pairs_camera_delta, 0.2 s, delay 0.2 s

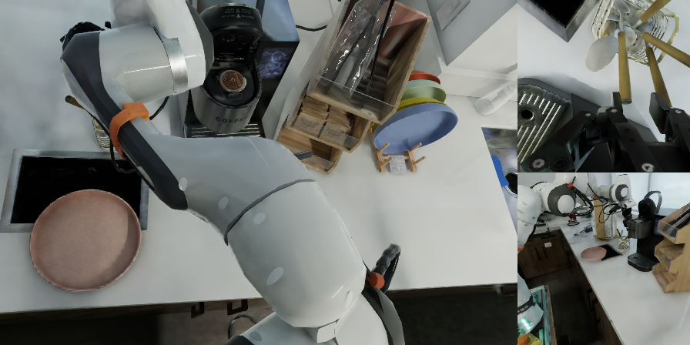R -235 -176 752, -30 20 93, -61 -79 -3, 33. Camera 864, 25 -38 -89

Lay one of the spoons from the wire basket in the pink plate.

position x=+1 y=+1 z=+7 rotation rx=-0.4 ry=+1.0 rz=-0.2 grip=-1
